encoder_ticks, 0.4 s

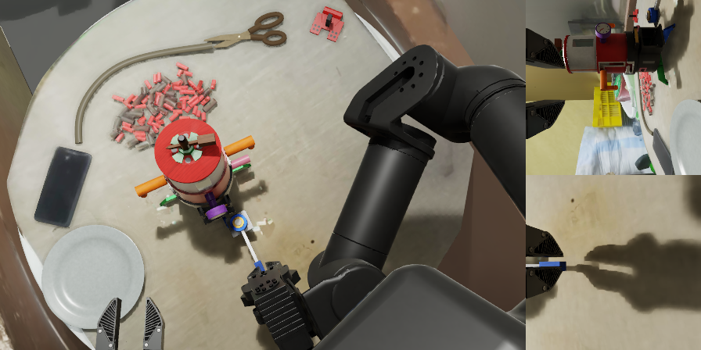R joints -60 -21 119 -126 65 41 95, 212 -3 61, 26 -11 -96, 21 98 -6, 12. L joints -24 85 -97 -122 -155 44 -33, 284 170 212, 79 -59 -15, 60 80 3, 40. Camera 182 20 1005, 17 -13 -98, -61 -79 0
1367,1806,3404,617,2782,2513,3125,12,1770,3011,945,661,284,2545,1671,40

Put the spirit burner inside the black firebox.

1365,1832,3405,644,2763,2522,3103,0,1770,3011,945,661,284,2545,1671,41
